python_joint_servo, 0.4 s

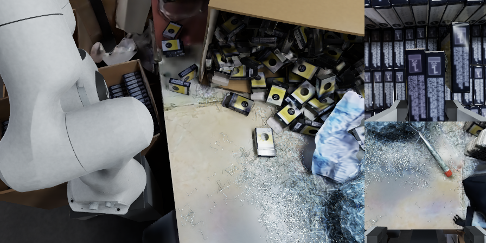R joints -1 -37 0 -160 -1 120 44, 322 -186 292, -4 -1 -100, 1 -100 1, 78. L joints 104 46 1 -153 2 198 137, -83 499 -98, 0 0 -100, 18 -98 0, 34. Camera 153 12 749, 6 41 -91, 99 -14 0
right.servo_j([-0.013, -0.649, -0.005, -2.785, -0.015, 2.097, 0.773])
right.gripper.move(0.078)
left.servo_j([1.814, 0.796, 0.019, -2.664, 0.043, 3.458, 2.389])
left.gripper.move(0.034)

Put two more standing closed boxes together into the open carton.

left.servo_j([1.813, 0.818, 0.020, -2.648, 0.043, 3.465, 2.388])
left.gripper.move(0.045)
